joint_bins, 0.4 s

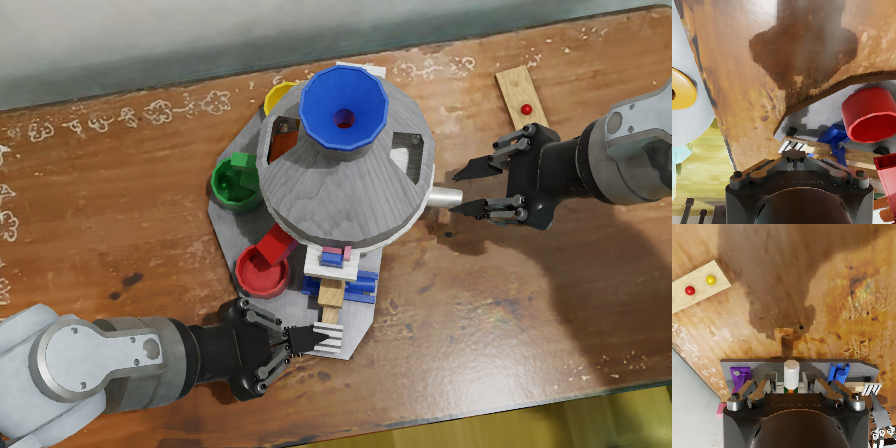R joints 40 49 -107 86 -112 8 38, 518 -111 96, 9 55 -83, -99 15 -1, 31. L joints 18 -31 48 -111 138 -27 -25, 381 25 47, 16 -68 -71, 97 23 0, 0. Camera 308 -7 864, 23 2 -97, 0 -100 -2

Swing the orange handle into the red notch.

124 130 129 127 128 127 125 81 128 127 128 129 128 126 128 0
